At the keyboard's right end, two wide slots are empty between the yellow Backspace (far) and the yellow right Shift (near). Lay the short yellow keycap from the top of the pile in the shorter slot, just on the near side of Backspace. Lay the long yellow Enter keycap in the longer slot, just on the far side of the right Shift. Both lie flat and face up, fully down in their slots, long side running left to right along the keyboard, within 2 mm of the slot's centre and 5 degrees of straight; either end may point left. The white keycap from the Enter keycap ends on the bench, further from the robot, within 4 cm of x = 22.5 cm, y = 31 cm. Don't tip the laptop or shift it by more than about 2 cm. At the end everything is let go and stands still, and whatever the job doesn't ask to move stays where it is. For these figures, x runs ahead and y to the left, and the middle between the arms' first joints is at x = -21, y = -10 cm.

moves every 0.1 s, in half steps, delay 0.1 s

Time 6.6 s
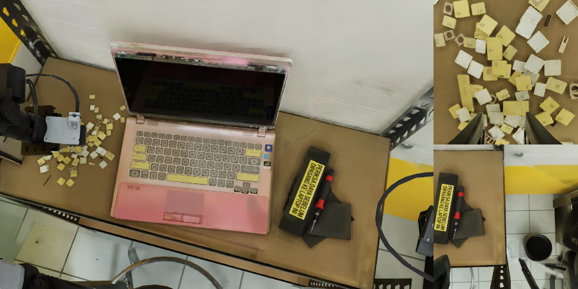C571 R582653268515587547597497475098 L406716323521596518503517402032

L500506486494500497500
L503504490
L505502493
L505502495
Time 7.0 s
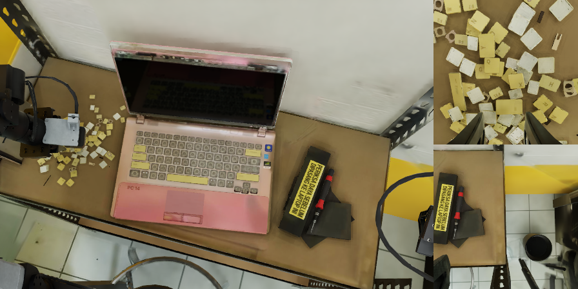C571 R582653268515587547597497475098 L406717322521597516503515401032

L505502495
L506510497
L506516497
L504520499
L504516501502498498500
L505516505
L503516508
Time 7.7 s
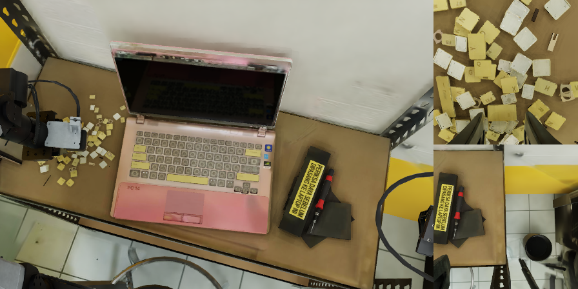C571 R582653268515587547597497475098 L406719320521597514503513401032

L503516510
L503512508
L503506508
L505502505
